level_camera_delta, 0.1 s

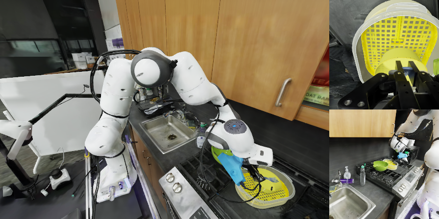R 385 582 396, 46 89 5, -15 3 99, 15. Camera 763, -2 46 89, 100 5 0

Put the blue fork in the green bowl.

R467425526502498504485
